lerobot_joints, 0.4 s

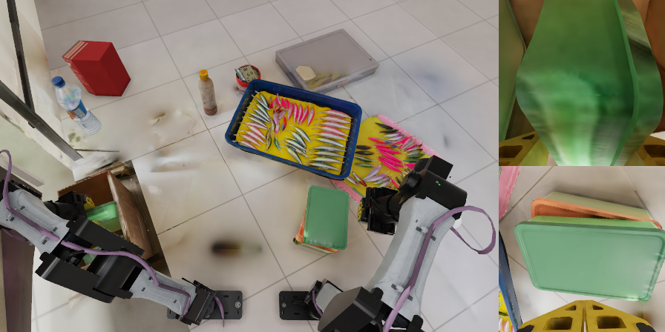R joints -36 76 72 -82 -15 65, 204 -246 198, 21 17 -96, -97 20 -17, 0. L joints 64 112 98 -79 18 -49, 206 450 142, 26 -19 -95, 89 42 16, 42. Camera -4 33 854, 46 0 -89, 1 -100 0
{"right_j1.pos": -36.0, "right_j2.pos": 76.1, "right_j3.pos": 72.1, "right_j4.pos": -82.1, "right_j5.pos": -14.9, "right_j6.pos": 64.8, "right_grip.pos": 0, "left_j1.pos": 63.8, "left_j2.pos": 112.5, "left_j3.pos": 97.9, "left_j4.pos": -78.6, "left_j5.pos": 18.3, "left_j6.pos": -49.4, "left_grip.pos": 44}

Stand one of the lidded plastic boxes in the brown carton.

{"right_j1.pos": -36.0, "right_j2.pos": 76.1, "right_j3.pos": 72.1, "right_j4.pos": -82.1, "right_j5.pos": -14.9, "right_j6.pos": 64.8, "right_grip.pos": 0, "left_j1.pos": 63.7, "left_j2.pos": 110.6, "left_j3.pos": 97.9, "left_j4.pos": -77.2, "left_j5.pos": 16.1, "left_j6.pos": -50.2, "left_grip.pos": 43}
